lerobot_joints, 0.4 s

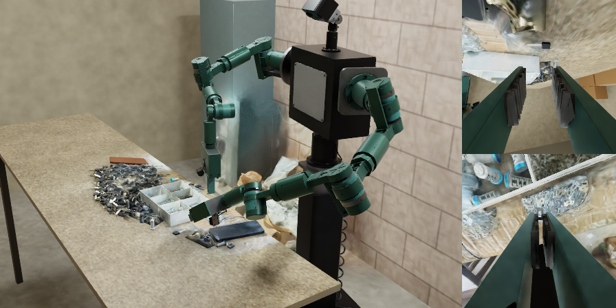R joints -15 96 0 -60 -104 -83 -91, 400 -37 66, 0 0 -100, -11 -99 0, 5. L joints 20 38 12 -84 43 -12 65, 528 202 94, 35 -74 -58, 91 42 2, 25. Camera 947 1676 862, -32 -88 -34, -94 34 0
{"right_j1.pos": -15.4, "right_j2.pos": 96.4, "right_j3.pos": 0.4, "right_j4.pos": -60.3, "right_j5.pos": -104.1, "right_j6.pos": -83.1, "right_j7.pos": -91.0, "right_grip.pos": 7, "left_j1.pos": 20.3, "left_j2.pos": 38.5, "left_j3.pos": 11.8, "left_j4.pos": -84.1, "left_j5.pos": 42.5, "left_j6.pos": -12.3, "left_j7.pos": 65.5, "left_grip.pos": 32}

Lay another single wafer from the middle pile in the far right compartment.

{"right_j1.pos": -14.0, "right_j2.pos": 95.8, "right_j3.pos": 1.1, "right_j4.pos": -61.9, "right_j5.pos": -103.0, "right_j6.pos": -84.3, "right_j7.pos": -90.4, "right_grip.pos": 4, "left_j1.pos": 20.3, "left_j2.pos": 38.5, "left_j3.pos": 11.8, "left_j4.pos": -84.1, "left_j5.pos": 42.5, "left_j6.pos": -12.3, "left_j7.pos": 65.5, "left_grip.pos": 33}
